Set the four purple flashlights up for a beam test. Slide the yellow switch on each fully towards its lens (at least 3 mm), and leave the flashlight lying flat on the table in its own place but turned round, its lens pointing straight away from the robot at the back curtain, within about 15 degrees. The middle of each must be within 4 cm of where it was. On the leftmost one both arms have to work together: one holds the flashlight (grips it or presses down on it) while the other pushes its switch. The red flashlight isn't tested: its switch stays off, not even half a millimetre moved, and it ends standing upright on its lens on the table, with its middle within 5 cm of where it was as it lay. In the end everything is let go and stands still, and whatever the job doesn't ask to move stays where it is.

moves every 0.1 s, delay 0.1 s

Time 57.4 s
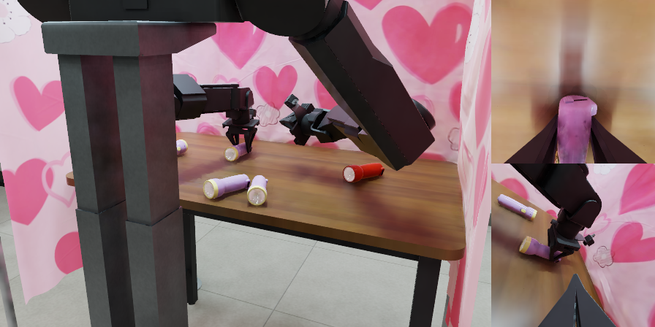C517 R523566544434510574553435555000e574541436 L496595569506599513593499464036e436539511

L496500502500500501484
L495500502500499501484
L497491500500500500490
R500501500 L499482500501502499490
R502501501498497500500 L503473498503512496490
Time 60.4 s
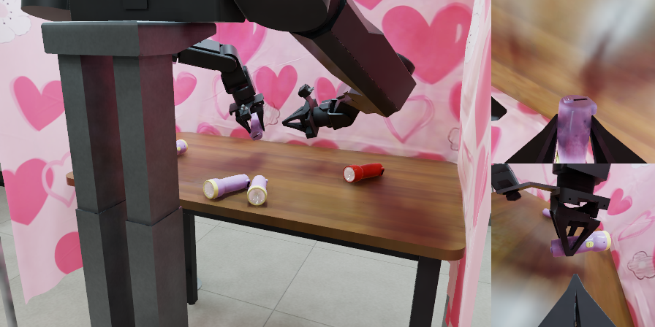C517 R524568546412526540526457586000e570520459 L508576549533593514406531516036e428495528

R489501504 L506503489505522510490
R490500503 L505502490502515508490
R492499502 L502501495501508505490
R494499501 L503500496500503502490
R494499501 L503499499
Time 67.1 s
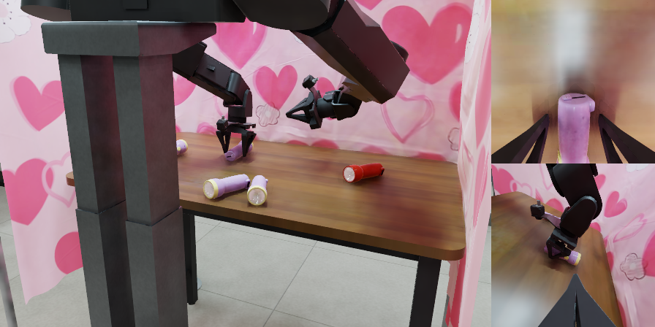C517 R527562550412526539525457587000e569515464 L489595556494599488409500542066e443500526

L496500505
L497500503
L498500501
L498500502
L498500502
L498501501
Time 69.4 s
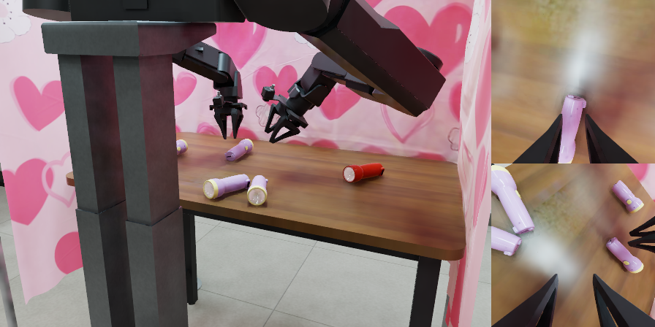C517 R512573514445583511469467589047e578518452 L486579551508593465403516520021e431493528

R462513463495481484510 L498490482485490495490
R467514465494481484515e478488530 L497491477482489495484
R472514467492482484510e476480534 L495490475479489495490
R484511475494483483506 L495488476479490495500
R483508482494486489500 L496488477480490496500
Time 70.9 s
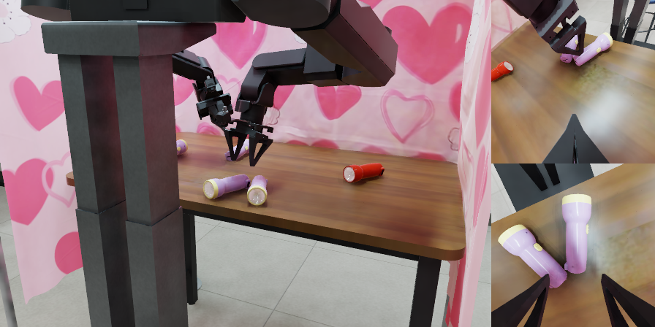C517 R497581493481596481430500572064e562507471 L484570535536561429407527476000e419496528

R498501499
hold
R499501498
hold
hold
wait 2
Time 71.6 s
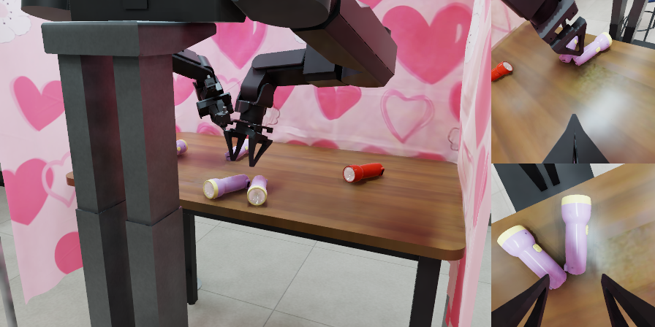C517 R496581493480596481430500572064e562508471 L484570535535561429406527477000e419496528

hold
R494506496500500500486
R488513492500500500486
R486523488499499500491e489504506
R489530488e488506506
R499526492501498497500
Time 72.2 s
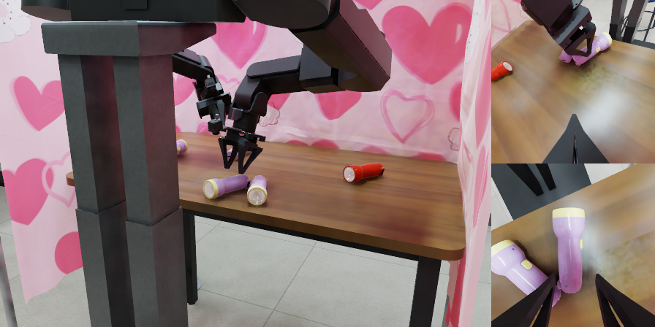C517 R491589490480596481430500572050e559511472 L484570535535561429406527477000e419495528

R499519495 Le505493501
R499513497 Le506492501
R500510499e494497504
R501506501e495493506
R505504501500499497500 L502501500
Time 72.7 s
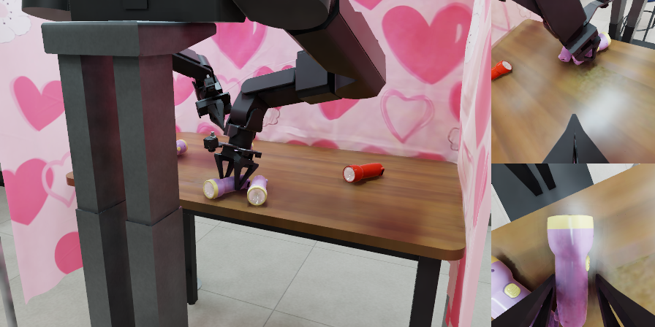C517 R489596487479595479431500572050e557513472 L483570535535562430406526477000e420494529

R506498507 L501502500
R504497507
R503496506502500499470
R503496505502500499470 Le505494500
R503497504501500499482e499490504 Le506493500
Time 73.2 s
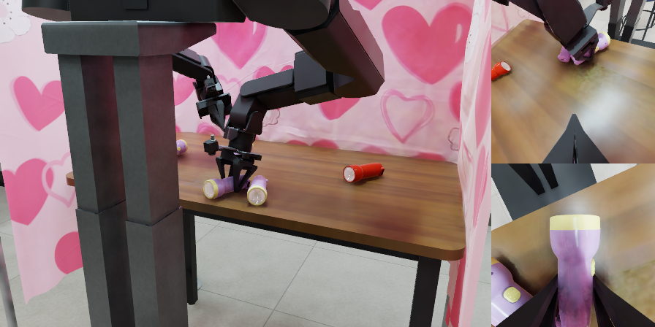C517 R490596488480596480431500572035e556512473 L484570534535560428407527477000e421494529

R501497501500500500485e499491504 L498500504
R502498501500499499485 L500498503
R499499499500499500485
R498490499 L500500501
R499481499 L501499500
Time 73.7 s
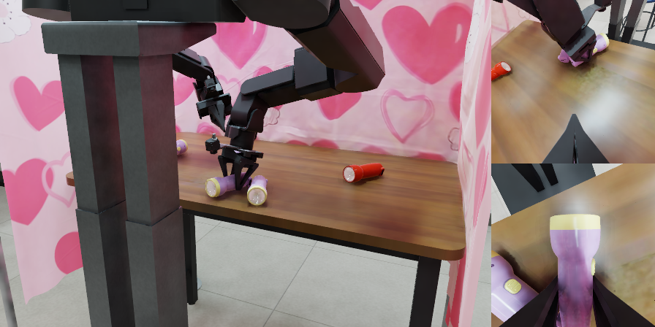C517 R490595488481596480431501573035e557508474 L483570534534562429406527478000e422492529

R505466509505503501490 L501498493495498499500
R509456516509507501490 L501496485490497499500
R517458526514513500490 L500496477485496498500e497504500
R521465533517516499490 L501495470482496498500e495506500
R516477531516516499490 L498503465485498500500
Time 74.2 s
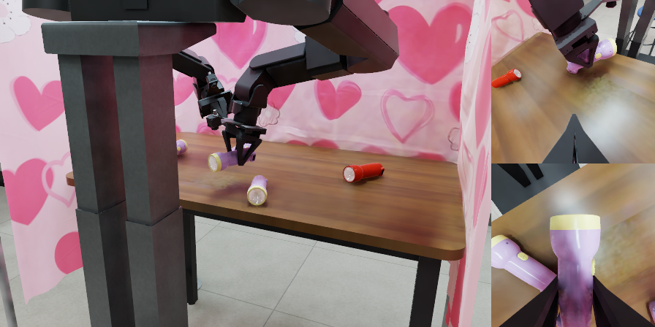C517 R495579499480598501444488582035e563500472 L486566529541549423409525468000e421493529

R511484530516516498490 L502505461486499499500
R504493521511512498490 L503508463490500499500
R500497513506507498490 L506507470494501499500
R499500504502503499490 L502503481496501499500
L499502488497501500500
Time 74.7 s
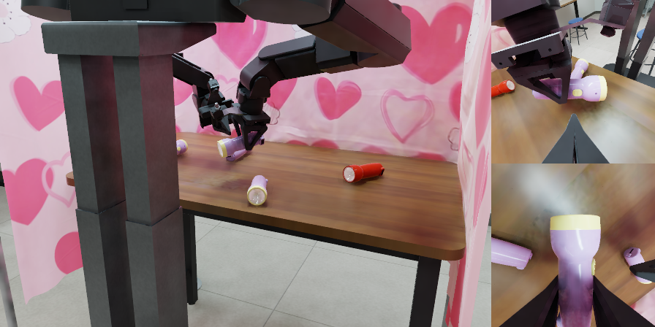C517 R498575510487597522459475588035e567498470 L488569519542541419409522464000e420497528

R498501499 L499501491497500500500
R498501499 L499501491497500499500
R498501499 L499501491497501499500
R499501498 L498501491
L498502494
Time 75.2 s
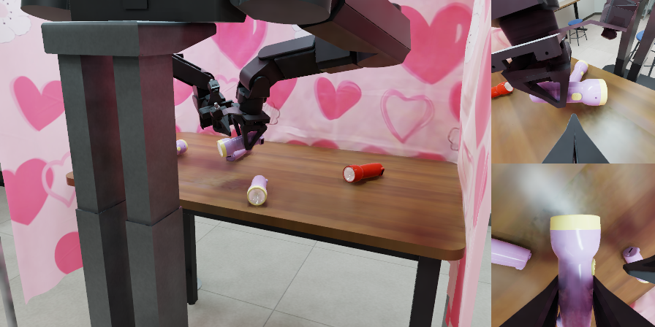C517 R498575510487597522459475588035e566498470 L488569517542539418409521464000e420497528

L499501497
hold
hold
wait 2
L504500493
L508499486
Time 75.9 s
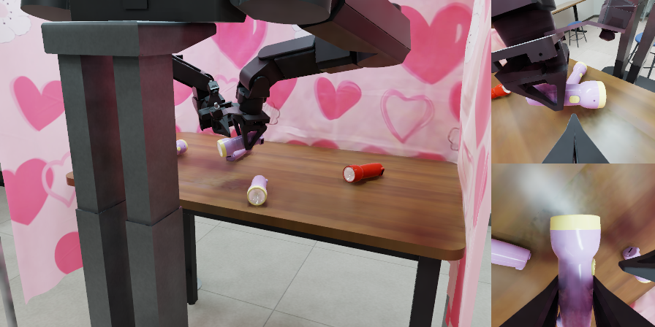C517 R498575510487597522459475588035e566498470 L488569516542539418410521463000e419498528

L510500482
L510502482
L508503486
L506502489
L501501493
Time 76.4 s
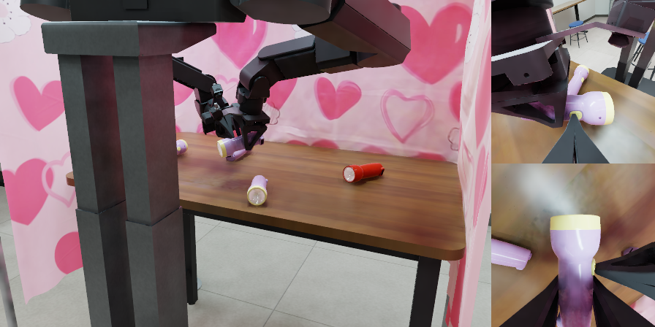C517 R498575510487597521459475588035e566498470 L491571510543539418410521463000e418500528

L497500492
L493501490
R500499502 L490502489
R500499503 L490503489
R500499503 L490503490
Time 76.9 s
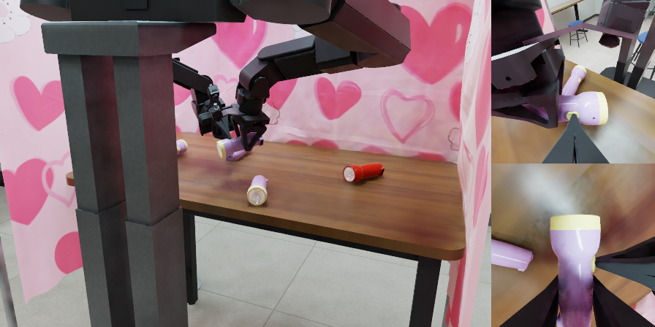C517 R498575509487597521459476588035e566498470 L488571508543539418410522463000e416500528

L493503491
L495503493
L497503493
L497503494
L496500500
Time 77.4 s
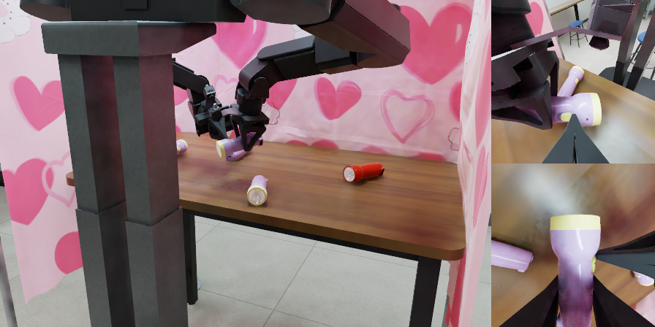C517 R497575509486597521459475588035e566498470 L487571508544539419410523463000e413500528

L494497507
L496494517
L497494526502500502500
L501497524504499502500
R501501499 L504498516505499501500
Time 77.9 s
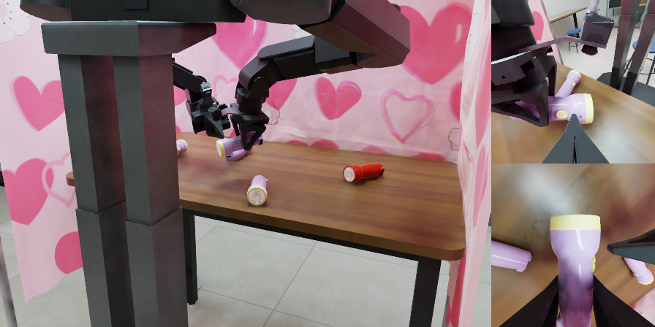C517 R497575510486597521459475588035e566498470 L484568511543534416410521462000e413499528

R501501499 L503500506503500501500
L503500505
L503500505
L503500505
L503500505
L501500504
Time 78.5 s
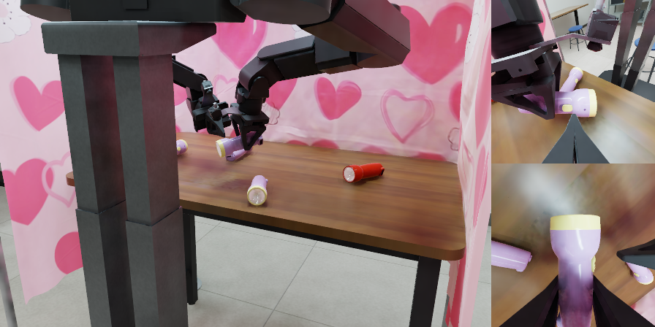C517 R497575510486597521459475588035e566498470 L485568513543536417410521462000e414498528

L500500503
hold
hold
hold
hold
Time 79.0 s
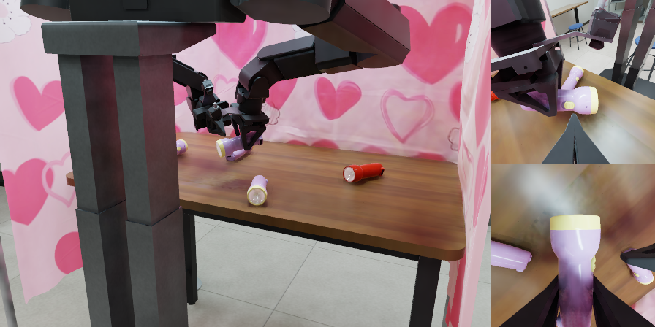C517 R497575510486597521459475588035e567499469 L485568514543537418410521463000e415497528

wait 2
R499499498502504503490 L498498504
R497497497504508506490 L496495509
R494497488504515511490 L495495511
R489498480504520515490 L495495511
R484501473502522518490 L496497508
R482499473501523519490 L496497507
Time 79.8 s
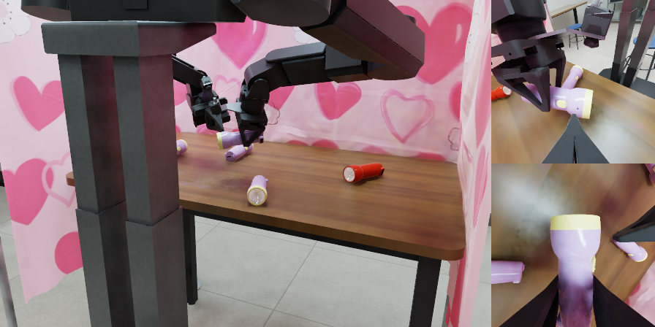C517 R497573510481591537495461592035e573508462 L483566517542537417409521463000e415496528

R482498475500524519490 L496497506
R483498475498525519490e504550468 L497497505
R483500475496525519490e499551468 L497498505
R483501476496526520490 L497498504
R485501477495525518490 L497498503
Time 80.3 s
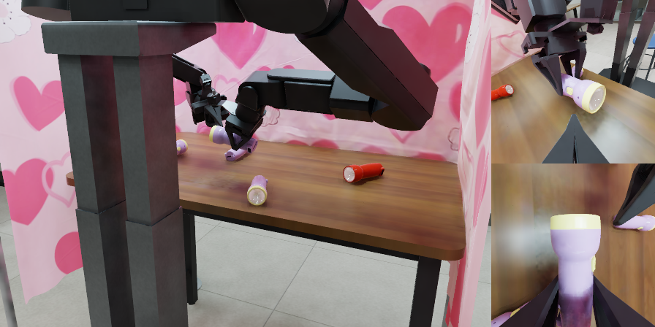C517 R492573503476585547552470580035e575529448 L483565519542537417409521463000e415495528

R486501477494525518490 L498498503
R484501479493526517490 L498498502
R482502479492526517490 L497499502
R478502480493525517490 L497499502e501494501
R481503480492525515490 L498499502e502494501
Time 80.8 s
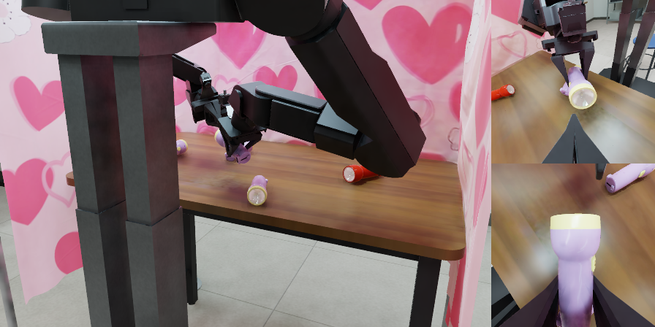C517 R491576496480586548590496543035e566547439 L482564519542538418409521464000e415494528

R483506481491525514490 L499497501
R482506483492526513490e469522498 L501497500
R484509483491526511490e471516504 L501497499
R485513483490524509490 L501497499
R487514487492522507490 L501497499
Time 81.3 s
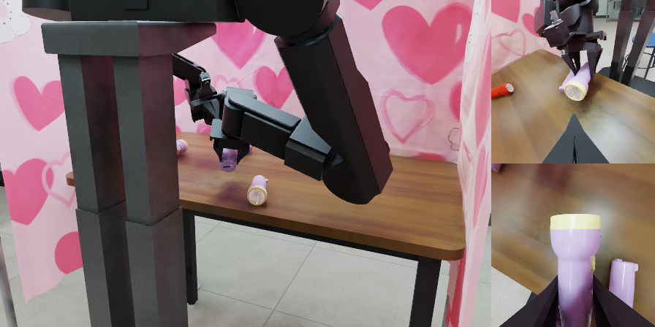C517 R488580490488589544598517493035e554557438 L482564520542539418409521463000e416492529

R489519486491518505490 L501497498
R492520489492514502490 L501498498
R496515498496512499490 L500498498
R495515499497510500490
R493520491495508501490
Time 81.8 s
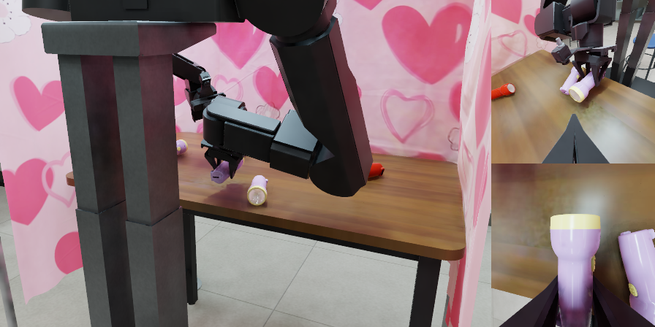C517 R486588487493593537592520465035e547558443 L482563520543538418410521463000e416492529

R496517493497505500490
R496512496498502501490
R496507498
R495507495
R496504496
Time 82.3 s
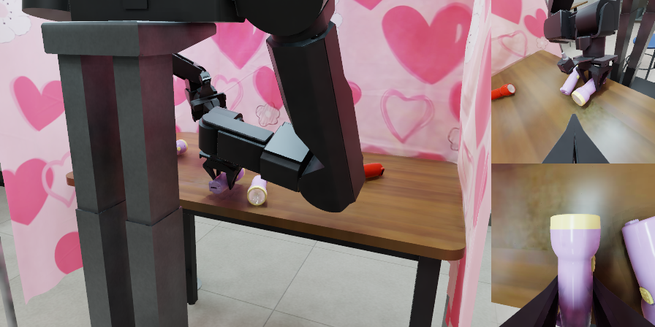C517 R486593486496593535590519462035e544562437 L482563520543538418410521463000e416492529

R496503496
R496502497499500501532
R495502496499500501532
R495502496499500501526
R495502496499500501507
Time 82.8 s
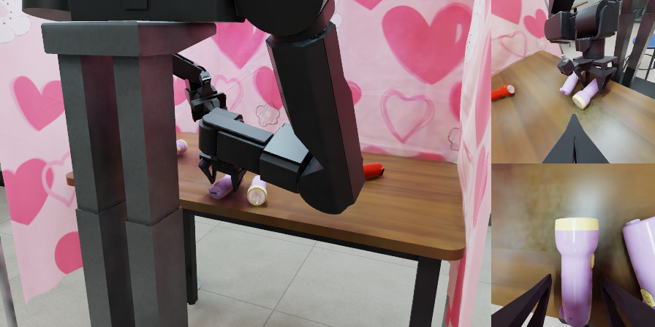C517 R485594486496593535590519462065e543563437 L482563519542538418410521463000e416492529

R496502497
R498502498
hold
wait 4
R500487500501500502500 L500500500
R500474500502499504500 L501500501
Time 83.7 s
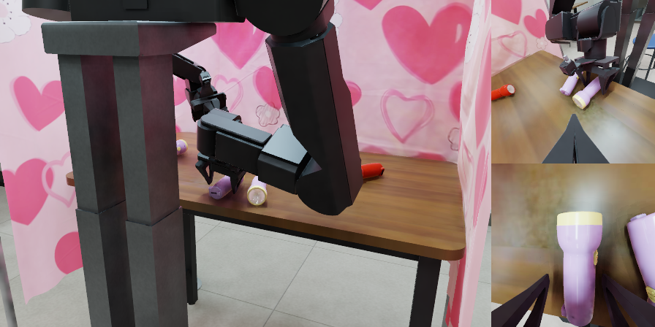C517 R485594484494594533589520459065e544562437 L482563519542538418410521463000e416492529

R502465505508485500500 L502501501500500502500
R506463505511475496500 L504501501500499503500
R512474502511470492500 L505501501499499503500
R511482500510469491500 L505502501
R512485501509468489500 L506503501499500502500
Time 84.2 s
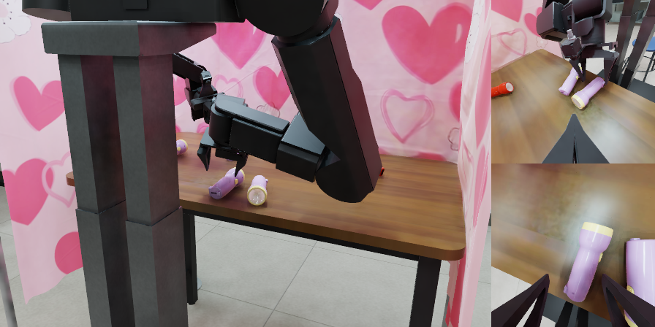C517 R485584485486590540599515501065e554554440 L483563519542538417409518462000e416492529

R513485503509468488500e540461515 L505503502499499503500
R514487504510468487500e539456519 L504503503500498502500
R514487503510467485500 L504504504500498502500
R513491500507468486500 L504503503
R512492501507468486500 L505503503499498502500
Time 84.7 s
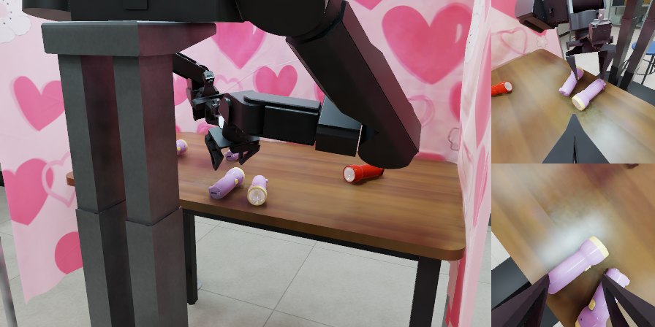C517 R488580486480588543581490558065e570538446 L483563519542537418410514460000e417492529

R515492503507469485500 L505503502498498502500
R515494503506470485500 L504504503
R516496503505470485500 L504505502499498502500
R517498504505470484500 L503505501498498502500
R519498507505470484500 L504505501498498502500
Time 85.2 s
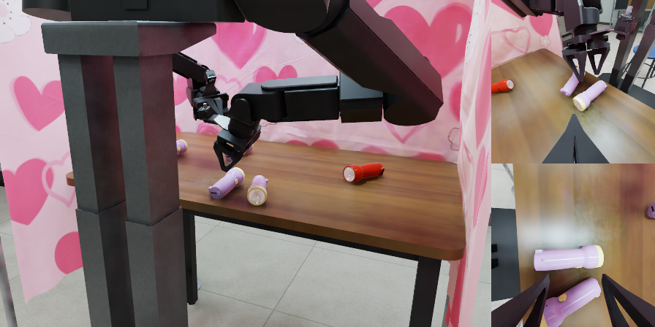C517 R491578485477589539530469590065e577519453 L484563520544536418410512457000e418492529

R519498508504469485500 L504505501498498502500
R519498509504469485500e501462513 L504505501498498502500
R518498510504470485500e497466514 L503505501498497502500
R513499507502469486500 L503506501498497501500
R512497508502468486500 L502506501497497501500
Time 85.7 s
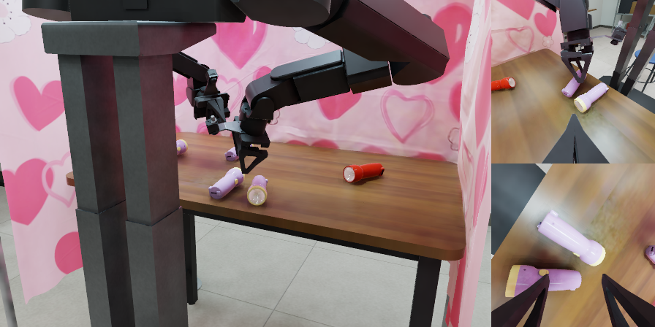C517 R497579485478593528467465588065e577501460 L485562520546535418412509454000e419492529

R513497509501468487500 L501508501496497502500
R514499507500468487500 L501508501497497502500
R513499506499469487500e485479515 L503507500497496502500
R511499505497470488500e484485513 L502507499496497502500
R508499505496472490500 L502507500496497502500
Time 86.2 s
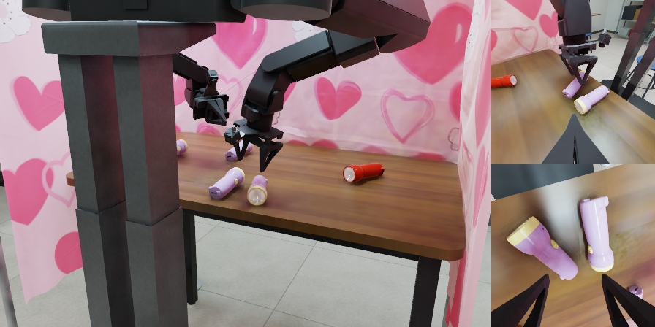C517 R502581485485598513417480552065e568488470 L485562520549531418414504450000e419493529

R507497506496472490500 L502508502496496502500
R509498505496474489500 L503507501496496501500
R510501501496477489500e480487512 L502507500496497501500
R508501500497483491500e487496507 L502505500496497501500
R503500498497490495500 L503506500497497501500
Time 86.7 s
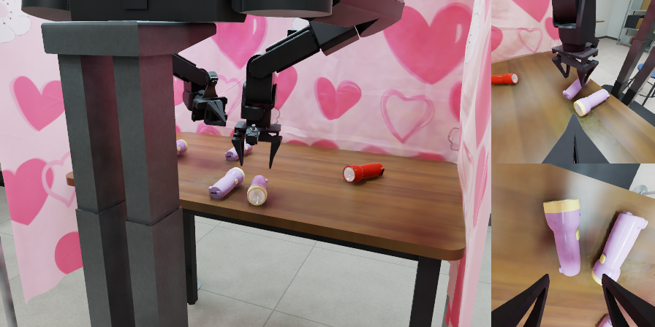C517 R505581487497600501401497513065e558482476 L485562521552527419416499446000e418495529

R501499500499494497500 L502506500
R502498499500497498500 L502506500
R504496503 L502506501
R504496503e504499498 L502506501
R504496502e504499498 L501505500
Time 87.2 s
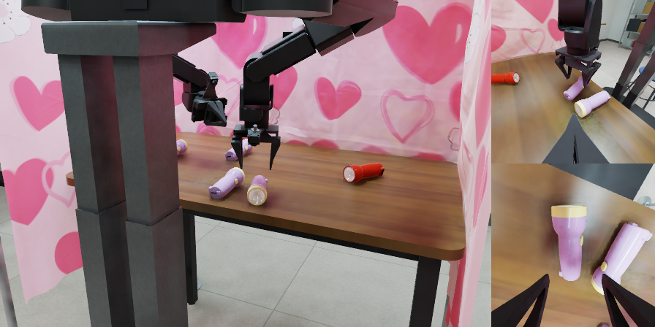C517 R505582486500600500400500507065e556481477 L485563521553527420417498444000e418496528

R502497500 L502502499
R501498500
R502498500
R502498500
hold
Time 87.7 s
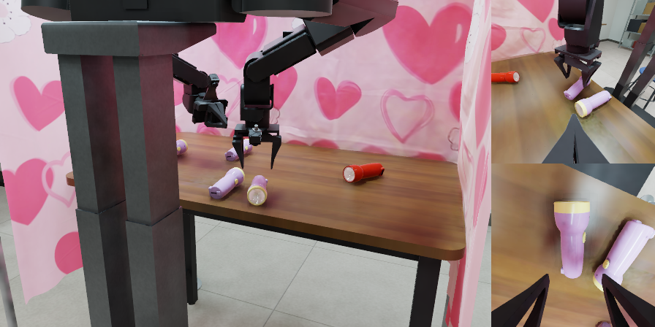C517 R506582487501600500400501507065e556481477 L485564521553526420417498444000e419496528

hold
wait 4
R502509500500500500493
R503518500500500500493
R503528499499501500495
R504535497e505540497
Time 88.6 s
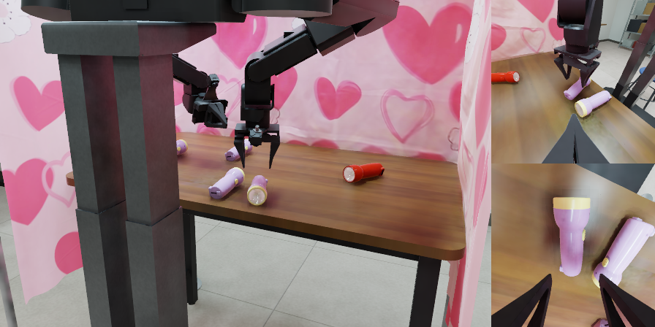C517 R505584487499600502400499506059e557484477 L485564521553526420417498444000e419497528

R503531498e506540495
R499524497498504501500
R500516502
R501512505
R502510503e503517496
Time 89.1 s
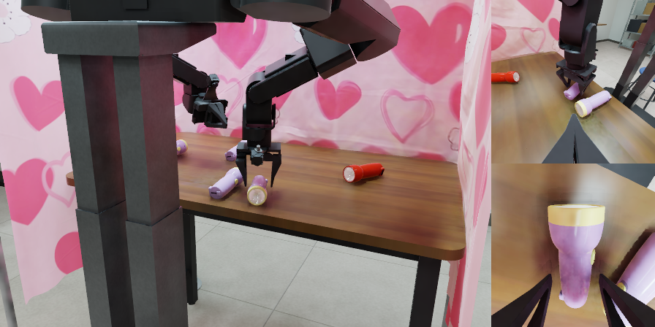C517 R507593486500600501400500507059e558495476 L485564521553526420417498444000e419497528

R500509500e505519495
R497508496498502501500
R500506499
R500504502500501500461
R500503502500501500461e503510496
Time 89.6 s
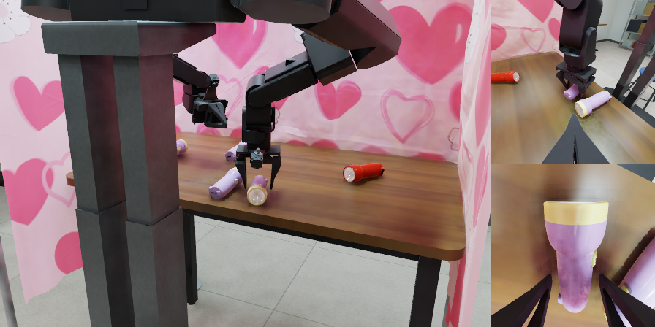C517 R506595486501600501400501507046e560498475 L485564521553526420417498444000e419497528

R500503501500500500474e504511495
R499503497499501501485
R501502497499500500485
R500501498499500500485
R501491499
R500482500 L500500499
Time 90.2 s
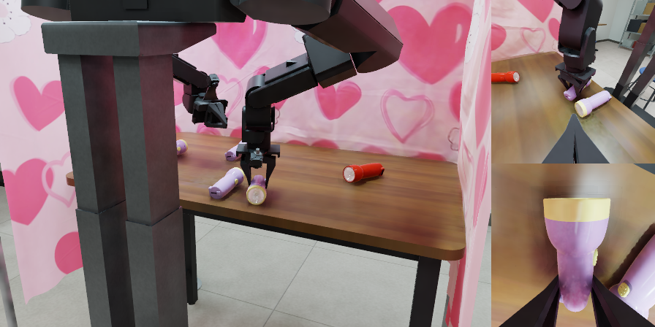C517 R506595487501600500400501507035e562500473 L485564521553526420417498444000e419497528

R500470505502507504490e519496488 L500501499501500502500
R497459511505513508490e527499481 L499501500501500503500
R495462517505521512490 L500498500500499504500
R493471518504523513490 L500498501500499505500
R489479520503525514490 L500498500501500504500
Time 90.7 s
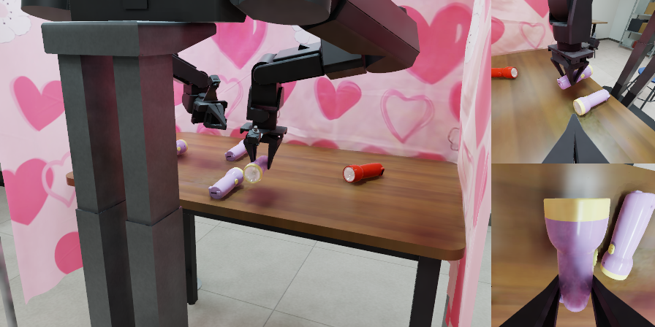C517 R506581491490599505407489534035e570504466 L485565520552529420418493444000e419497528

R494482526502528512490 L502499499501500504500
R494486531501529511490e499536485 L504499496501500503500
R491488533500528510490e491534492 L506499494501500503500
R497491536500523504490 L508499490
R488492535499522507490 L510501487
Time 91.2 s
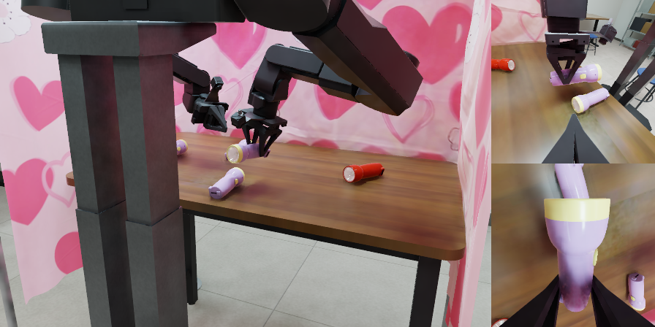C517 R503574504478597514435475572035e571520459 L486567520552534422420489441000e419497528

R490498523498515502490 L509500485
R495500519499510500490e496480515 L506502484
R499498511500504499490e501478512 L503501488
R505494506501500496490 L502499492
R501493505 L502498493
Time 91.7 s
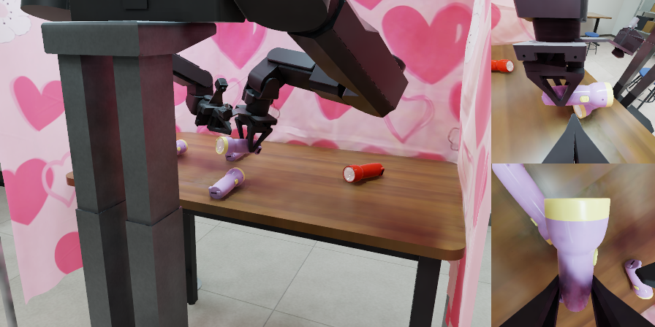C517 R500576509479597513447477582035e567521462 L488567517552534422420489442000e420498528

R501495505 L501498493
R501495505 L501498494
R502494505 L501498494
R502495504 L501499496
R500497503 L501498497
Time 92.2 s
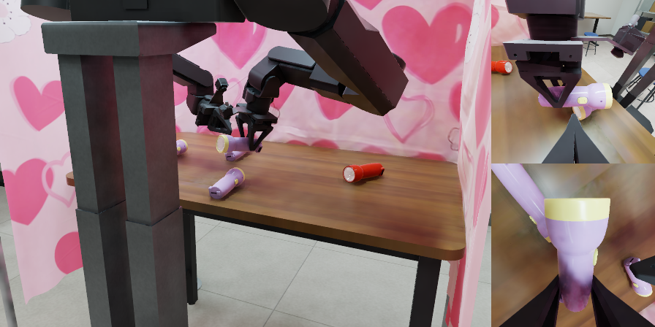C517 R500575510479597514448477582035e567520462 L489567515552533421419489442000e420498528

R499499501
hold
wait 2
L503502494
L507504487
L508506482
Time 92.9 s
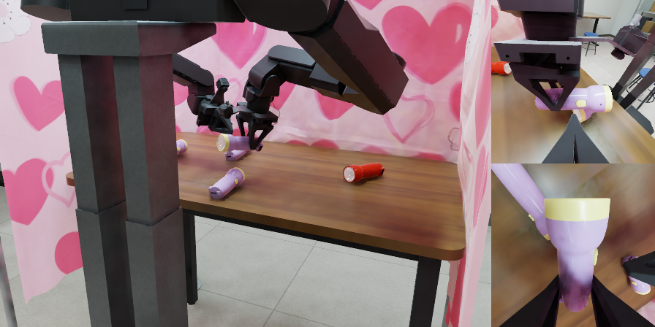C517 R500575510480597515448477582035e568520462 L490567514552534422419490442000e420498528

L508508480
L506506485
L504504490
L498502493
L494501492
